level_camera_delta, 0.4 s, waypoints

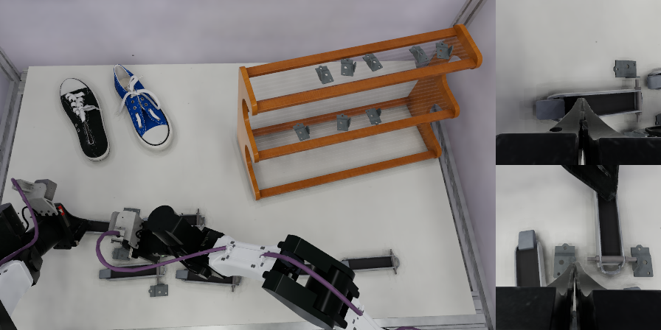R -236 963 236, -91 41 9, 10 -1 100, 2. L -338 970 292, 36 57 74, 90 -43 -10, 0. Camera 1003, 3 91 42, 100 -4 0

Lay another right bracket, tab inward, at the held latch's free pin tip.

R501509505500500501498 L501509494495499500500
